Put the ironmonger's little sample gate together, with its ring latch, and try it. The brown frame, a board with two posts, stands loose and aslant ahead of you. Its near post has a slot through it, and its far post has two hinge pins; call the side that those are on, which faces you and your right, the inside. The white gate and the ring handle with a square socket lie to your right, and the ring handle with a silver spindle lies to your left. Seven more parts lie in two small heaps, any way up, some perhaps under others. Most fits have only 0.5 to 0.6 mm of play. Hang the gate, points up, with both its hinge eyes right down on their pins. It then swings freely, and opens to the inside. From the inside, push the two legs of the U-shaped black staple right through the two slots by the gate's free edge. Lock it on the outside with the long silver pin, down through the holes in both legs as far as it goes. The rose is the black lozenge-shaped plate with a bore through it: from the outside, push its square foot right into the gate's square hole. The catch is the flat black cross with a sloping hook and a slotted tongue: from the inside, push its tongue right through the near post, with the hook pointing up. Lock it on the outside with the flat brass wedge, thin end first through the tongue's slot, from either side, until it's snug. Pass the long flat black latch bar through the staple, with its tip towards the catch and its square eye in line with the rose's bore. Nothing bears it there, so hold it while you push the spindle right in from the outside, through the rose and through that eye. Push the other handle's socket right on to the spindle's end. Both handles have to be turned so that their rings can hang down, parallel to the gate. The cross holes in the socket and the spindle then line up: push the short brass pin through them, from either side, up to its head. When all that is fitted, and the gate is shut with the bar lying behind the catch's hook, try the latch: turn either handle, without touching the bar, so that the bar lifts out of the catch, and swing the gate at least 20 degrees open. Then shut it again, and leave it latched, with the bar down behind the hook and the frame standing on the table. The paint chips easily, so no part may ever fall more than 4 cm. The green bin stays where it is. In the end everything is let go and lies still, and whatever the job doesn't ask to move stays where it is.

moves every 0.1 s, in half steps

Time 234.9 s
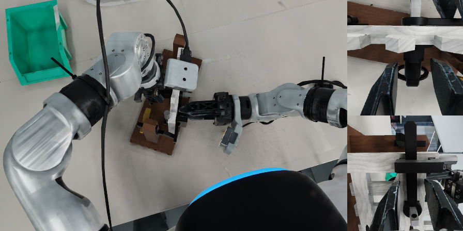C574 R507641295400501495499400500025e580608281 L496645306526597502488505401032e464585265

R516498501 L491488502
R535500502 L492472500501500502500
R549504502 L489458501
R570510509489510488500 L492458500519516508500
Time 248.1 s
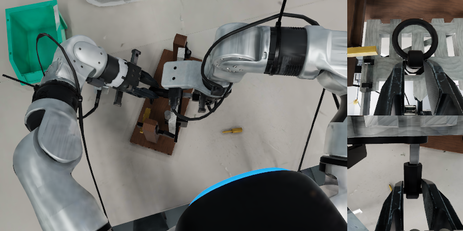C574 R520641301492600503513498599018e557580290 L499642303568573490515500599018e464592266

R498506506
R497506503503502503490
R498502501
R496500499500504500490
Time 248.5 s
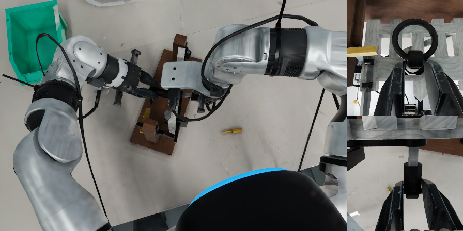C574 R519641301491599505513496599018e557580291 L498642303568573490515500599018e464592266

hold
R498500501498502499490
R499500502
hold
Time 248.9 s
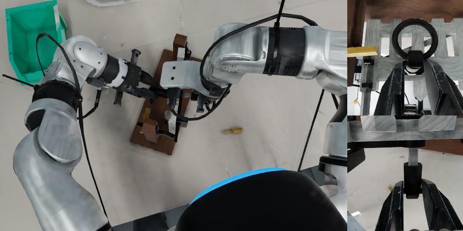C574 R519641301491600504514497599018e557580291 L499642303568573490515500599018e464592266

hold
hold
R504500501499500496490
R509502498498500491490
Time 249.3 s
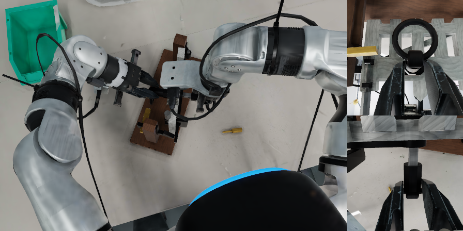C574 R519641301492600504513497599018e557580291 L499642303568573490515500599018e464592266

R509502498500500492490
R511502499
R508502500
R504502499
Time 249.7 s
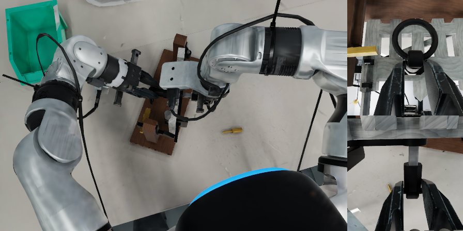C574 R519641301494600504513497599018e556580291 L499642303568573490515500599018e464592266

R504502499
R502502501
hold
R499500502
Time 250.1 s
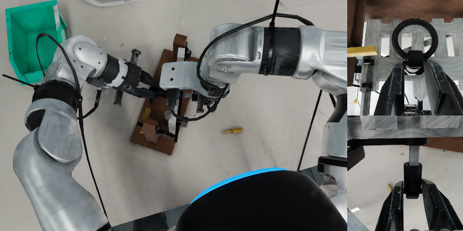C574 R520641301495600504513497599018e555580291 L499642303568573490515500599018e464592266

R498498501
hold
R499500502
R499502504500498500490e497490497
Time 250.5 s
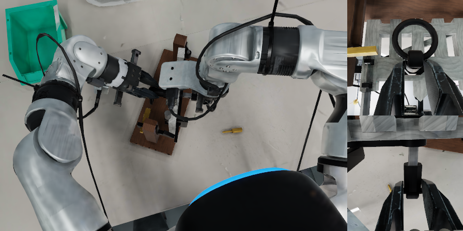C574 R519641301495600504513497599018e555579291 L499642303568573490515500599018e464592266

R499504504e499492498
R499506502499500502490
R498506499
R499504496500504500490
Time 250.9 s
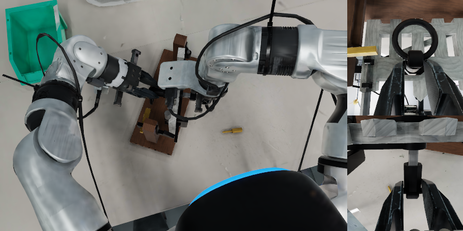C574 R519641301494600504513497599018e555578290 L499642303568573490515500599018e464592266

R501500496
R501498496499502498490
R501498498
R499500504499498498490
